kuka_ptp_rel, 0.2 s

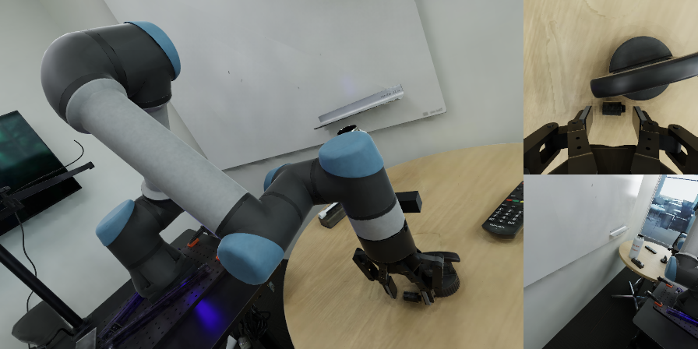R joints -261 -48 104 -147 -90 -89, 569 230 31, -1 0 -100, 99 14 -1, 46. Camera 771 -50 455, -79 54 -31, 61 63 -48

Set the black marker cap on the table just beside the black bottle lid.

PTP_REL {A1 0.00, A2 0.21, A3 0.02, A4 -0.23, A5 0.00, A6 0.00}
